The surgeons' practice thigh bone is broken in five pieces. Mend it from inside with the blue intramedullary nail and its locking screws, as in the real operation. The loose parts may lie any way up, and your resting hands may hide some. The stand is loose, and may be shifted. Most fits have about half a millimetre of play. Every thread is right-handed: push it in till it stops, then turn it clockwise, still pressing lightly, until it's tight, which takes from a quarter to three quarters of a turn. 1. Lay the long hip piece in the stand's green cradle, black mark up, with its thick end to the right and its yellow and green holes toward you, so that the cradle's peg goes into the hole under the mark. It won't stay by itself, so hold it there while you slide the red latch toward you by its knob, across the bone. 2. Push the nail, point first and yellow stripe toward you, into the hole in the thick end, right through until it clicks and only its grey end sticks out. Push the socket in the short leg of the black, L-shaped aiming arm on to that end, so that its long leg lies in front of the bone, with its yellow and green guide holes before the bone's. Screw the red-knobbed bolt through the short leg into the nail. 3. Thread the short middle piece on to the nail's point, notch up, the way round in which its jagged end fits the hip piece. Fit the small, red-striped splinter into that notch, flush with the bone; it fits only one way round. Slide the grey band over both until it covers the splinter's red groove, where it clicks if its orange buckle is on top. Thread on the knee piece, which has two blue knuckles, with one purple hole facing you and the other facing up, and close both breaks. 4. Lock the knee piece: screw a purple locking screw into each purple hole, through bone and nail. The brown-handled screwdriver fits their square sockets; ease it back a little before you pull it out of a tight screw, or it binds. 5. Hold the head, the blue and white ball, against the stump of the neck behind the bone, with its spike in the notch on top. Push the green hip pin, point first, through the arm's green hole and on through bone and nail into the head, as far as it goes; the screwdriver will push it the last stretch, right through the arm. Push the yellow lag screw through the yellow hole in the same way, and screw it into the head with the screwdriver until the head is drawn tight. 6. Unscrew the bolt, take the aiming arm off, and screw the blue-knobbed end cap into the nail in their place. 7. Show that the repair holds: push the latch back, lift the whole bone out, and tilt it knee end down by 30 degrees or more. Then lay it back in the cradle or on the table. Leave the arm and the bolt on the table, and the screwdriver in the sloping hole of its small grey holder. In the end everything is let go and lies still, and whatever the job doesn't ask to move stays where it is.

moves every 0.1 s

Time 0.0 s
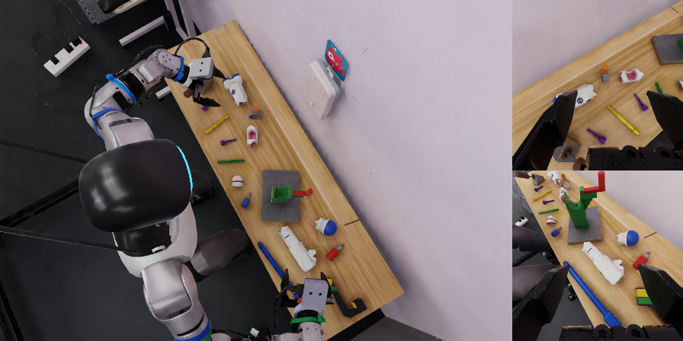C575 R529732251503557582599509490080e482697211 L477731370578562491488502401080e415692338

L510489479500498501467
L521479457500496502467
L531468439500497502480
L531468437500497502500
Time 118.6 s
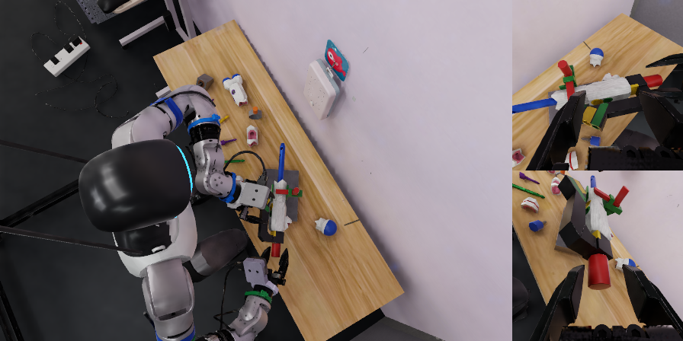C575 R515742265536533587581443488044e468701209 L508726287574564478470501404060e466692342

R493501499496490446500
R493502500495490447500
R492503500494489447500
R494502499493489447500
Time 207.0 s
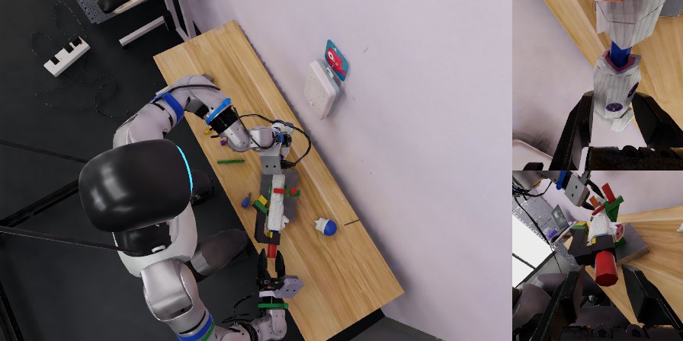C575 R510744265500514599586551493043e481702215 L518740337537588530407535511040e468686345

R501501502493502453500
R500501500493502454500
R499500501496501470500
R498501500497500486500
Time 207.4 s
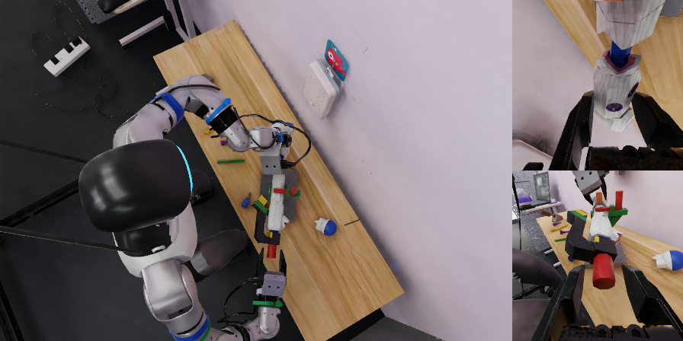C575 R511744265509519598599506490043e478703215 L518740337537588530407535511040e468686345

R498503499499501497500
R497503499
R497503499
R496503499
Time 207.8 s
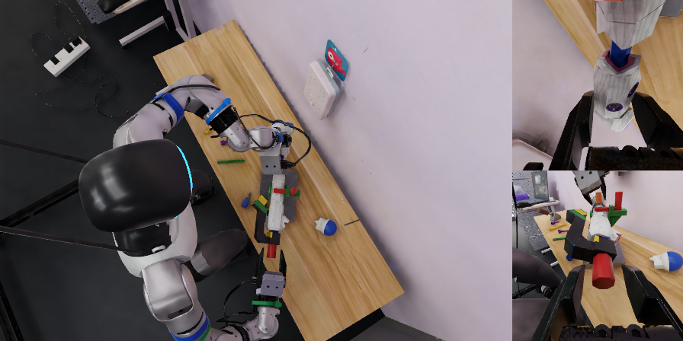C575 R511744265510519598599505489043e478703215 L518740337537588529407535511040e468686345

R498502499
hold
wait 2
R501501501500499501500
R502500502500499502500
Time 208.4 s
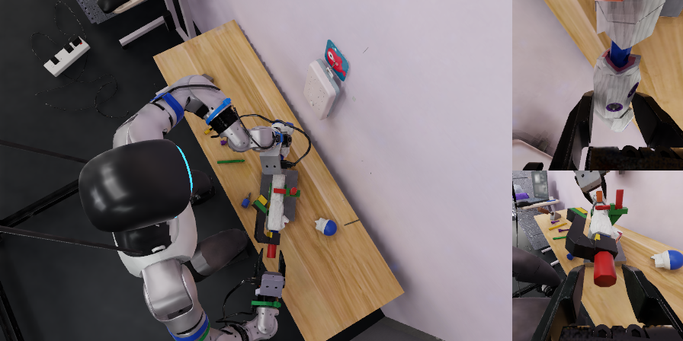C575 R511745265509520598599505490043e478703215 L518740337537588529407535511040e468686345

R502500502
R502499502
R502499501501500500460
R502498501501500500460
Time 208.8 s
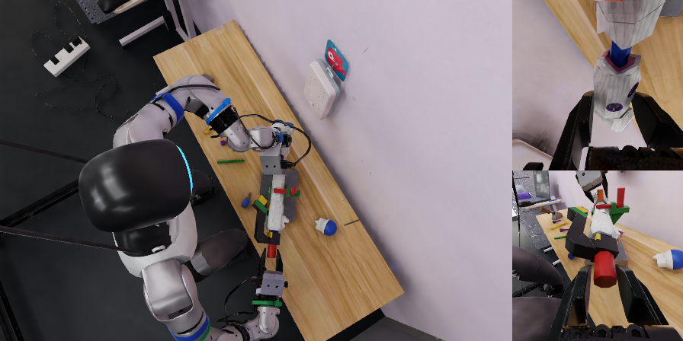C575 R511745265508520598599506490025e478703215 L518740337537588529407535511040e468686345

R502499501501501500473
R502498501501501500479
R502498501501501500479
R502498501501500500479
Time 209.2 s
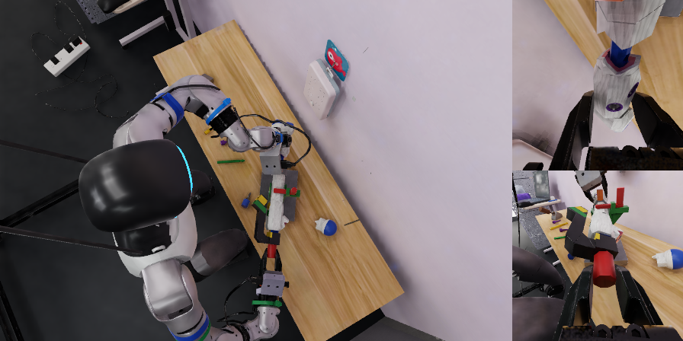C575 R511745265508520598599507490022e478703215 L518740337537588529407535511040e468686345

R501498501
hold
R502499501
hold
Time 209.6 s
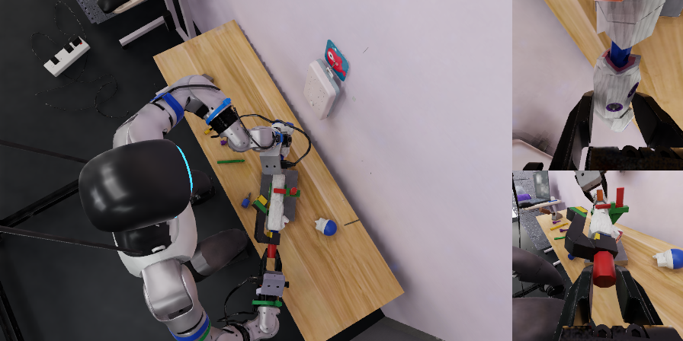C575 R511745265508520598599507490022e478703215 L518740337537588530407535511040e468686345

hold
R501498503
R501498505
R500497507502500500490
